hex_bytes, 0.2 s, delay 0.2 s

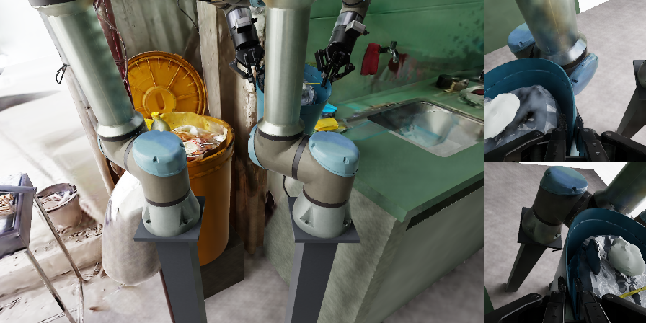R 253 298 856, -37 72 -58, -91 -40 8, 11. L 44 288 813, 25 77 -59, -97 22 -13, 12. Camera 576, 0 56 83, 100 0 0

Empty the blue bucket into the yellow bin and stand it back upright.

75B9428407D078F7BFFFD7A293974E7BF79E809FFF
